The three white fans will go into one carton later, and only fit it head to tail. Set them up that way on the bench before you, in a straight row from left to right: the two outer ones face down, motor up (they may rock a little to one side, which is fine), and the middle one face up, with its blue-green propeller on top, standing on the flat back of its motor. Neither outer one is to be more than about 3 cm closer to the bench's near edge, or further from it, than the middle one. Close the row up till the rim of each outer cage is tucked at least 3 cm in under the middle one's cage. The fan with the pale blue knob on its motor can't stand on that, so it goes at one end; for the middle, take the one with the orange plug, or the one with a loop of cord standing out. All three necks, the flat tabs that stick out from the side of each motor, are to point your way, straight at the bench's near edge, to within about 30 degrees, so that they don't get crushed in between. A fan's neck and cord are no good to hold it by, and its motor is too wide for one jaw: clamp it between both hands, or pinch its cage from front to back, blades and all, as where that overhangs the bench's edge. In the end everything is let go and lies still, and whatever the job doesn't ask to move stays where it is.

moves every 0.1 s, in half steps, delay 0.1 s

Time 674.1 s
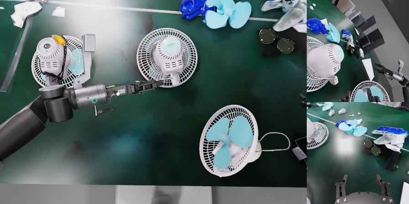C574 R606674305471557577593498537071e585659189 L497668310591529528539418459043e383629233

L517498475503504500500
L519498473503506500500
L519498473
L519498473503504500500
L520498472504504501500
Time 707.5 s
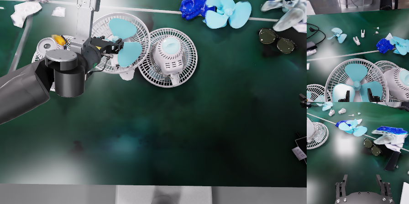C574 R606674305471557577593498537071e585659189 L462667344518572567597500474045e386607253

L475500491499506501500
L469500491499506501500
L470498493499508501500
L469498491499508501500
L468498493500506500500
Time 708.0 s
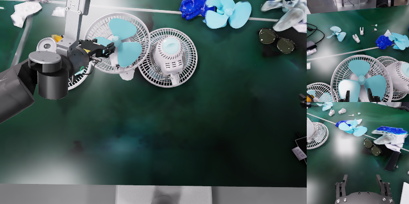C574 R606674305471557577593498537071e585659189 L456667342522573565595500468045e382605247

L468498493500506500500
L470498493499506501500
L470498493500506503509
L470500493500508503509
L469502491499508501506
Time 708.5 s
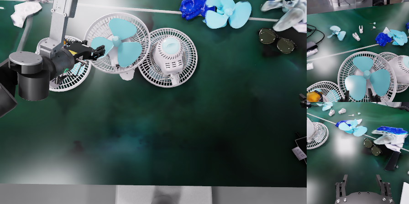C574 R606674305471557577593498537071e585659189 L449667339526573563592501461052e378603240

L468500493499506501500
L466500494499506501500
L466500494499506501500
L466500494499506501500
L468500493499506501500
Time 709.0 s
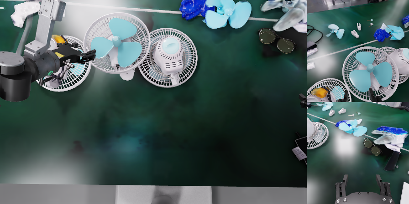C574 R606674305471557577593498537071e585659189 L442667337530574560589500455053e376601234

L466500494499506501505
L466502494499506501505
L466502494499506501500
L468502493499506501500
L466500494499506501500
